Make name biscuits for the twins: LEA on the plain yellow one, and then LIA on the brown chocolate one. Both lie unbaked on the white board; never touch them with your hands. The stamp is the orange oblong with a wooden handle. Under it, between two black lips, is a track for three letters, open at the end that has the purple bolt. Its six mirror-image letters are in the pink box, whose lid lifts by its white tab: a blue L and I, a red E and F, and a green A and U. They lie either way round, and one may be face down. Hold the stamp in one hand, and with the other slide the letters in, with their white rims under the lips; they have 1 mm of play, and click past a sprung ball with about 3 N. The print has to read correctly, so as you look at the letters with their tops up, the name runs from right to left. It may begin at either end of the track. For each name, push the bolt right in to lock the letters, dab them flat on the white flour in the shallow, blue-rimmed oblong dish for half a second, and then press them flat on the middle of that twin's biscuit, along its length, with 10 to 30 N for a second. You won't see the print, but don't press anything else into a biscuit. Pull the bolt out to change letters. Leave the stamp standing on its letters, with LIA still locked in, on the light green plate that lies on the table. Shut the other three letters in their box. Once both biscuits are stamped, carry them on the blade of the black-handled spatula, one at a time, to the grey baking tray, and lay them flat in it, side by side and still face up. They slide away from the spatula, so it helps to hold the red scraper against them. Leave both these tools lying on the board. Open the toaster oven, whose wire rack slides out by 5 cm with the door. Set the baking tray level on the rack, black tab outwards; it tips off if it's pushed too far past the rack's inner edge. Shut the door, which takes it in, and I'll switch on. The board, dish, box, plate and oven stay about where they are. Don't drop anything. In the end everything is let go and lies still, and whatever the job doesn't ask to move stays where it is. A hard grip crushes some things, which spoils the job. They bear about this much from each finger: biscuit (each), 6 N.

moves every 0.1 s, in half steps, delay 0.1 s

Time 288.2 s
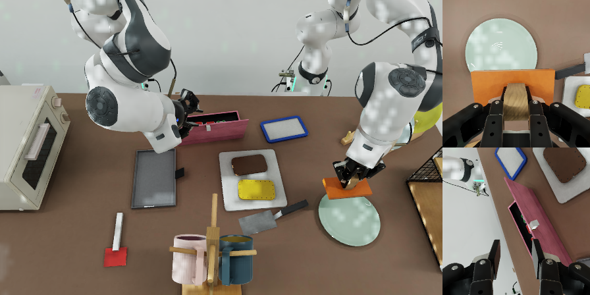C554 R488663394543569558467572439038e415599464 L596687354502600492400501490025e609593475

R504528504519512544500 L561568443
R502526500515510540500 L543578453
R500526498513510542500 L523594462
R498526498511512544500 L509602466
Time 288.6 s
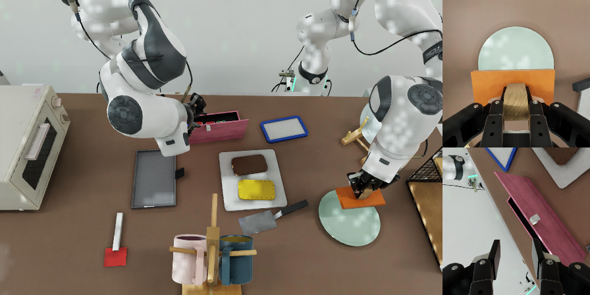C554 R490667396534570563452570448038e419603460 L604694349502600494400501490025e612597469

R498522498509512540500 L502590472
R498524498509514546500 L502594478
R498528500509514550500 L502596484
R500532502509516556500 L502586486
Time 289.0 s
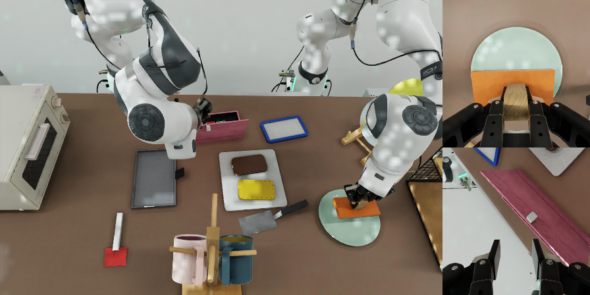C554 R491671398526571565439565454038e422607457 L604704348501600495400500492025e613600465

R502536500509518558500 L500574488
R504538500507518560500 L498552488
R502538498505520560500 L498534488
R502536496503520560500 L498522490
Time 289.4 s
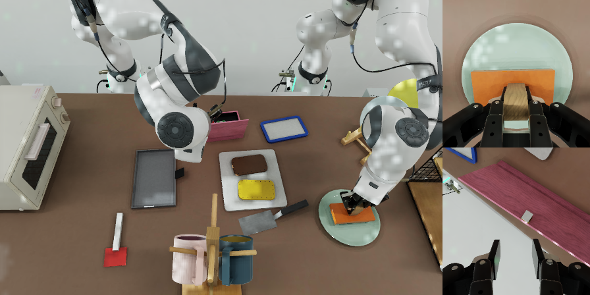C554 R493676401514572569421549464038e427613454 L604712347500600495400500492025e614603462

R500534496499520560500 L500518490
R496522492497514546500 L500518492
R496520490495514542500 L500516494
R494516490495514538500 L500510496
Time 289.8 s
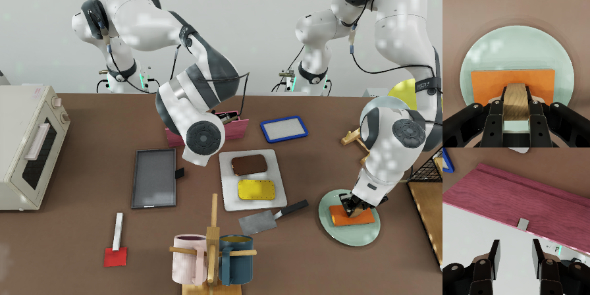C554 R494681403502571570409530472038e433620451 L604714346501600493400501491025e614603462

R492516490495514538500 L500508498
R490512488495510532500 L500508500
R492514488495510532500 L500508500
R492514490495510532500 L500508500
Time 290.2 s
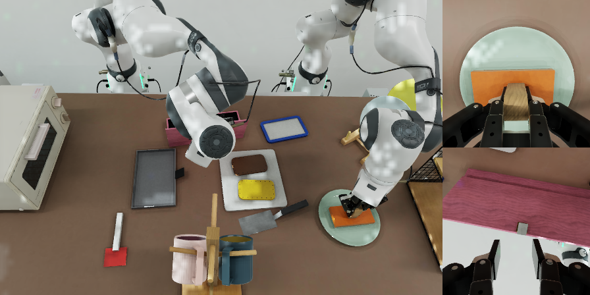C554 R495683404496571571404518477038e436626450 L604714346501600493400501491025e614603461

R492516490493510534500 L500508500
R492516490494508530500 L500508500
R492510488494506522500 L500508500
R490506486494504516500 L500508500
